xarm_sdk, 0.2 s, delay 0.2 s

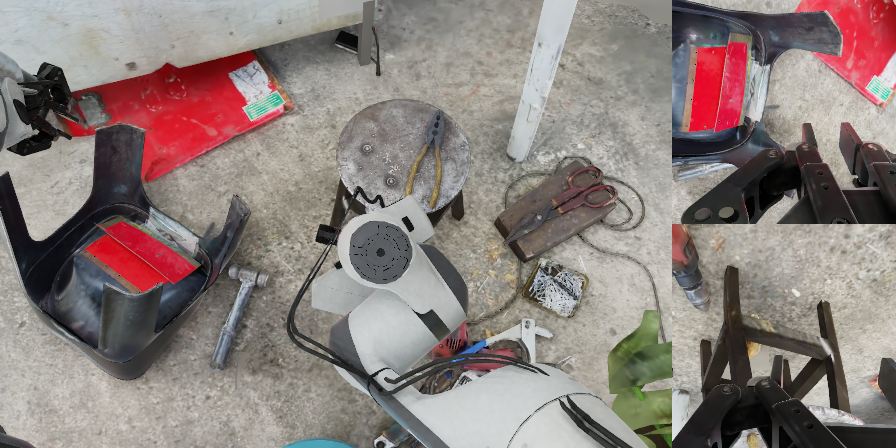R 483 29 278, 40 13 -91, 0 99 14, 69. L 507 489 429, 31 -5 -95, 94 -16 31, 24. Camera 82 -26 1226, 41 9 -91, 22 -97 0
right.set_servo_cartesian([483.4, 28.5, 278.0, 171.3, 23.4, 176.6])
right.set_gripper_position(666)
left.set_servo_cartesian([507.1, 488.6, 428.5, 161.9, 0.0, 80.5])
left.set_gripper_position(231)

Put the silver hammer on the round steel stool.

right.set_servo_cartesian([449.8, 62.3, 235.4, 167.5, 23.0, 173.4])
right.set_gripper_position(669)
left.set_servo_cartesian([507.0, 488.4, 428.4, 161.9, 0.0, 80.5])
left.set_gripper_position(234)
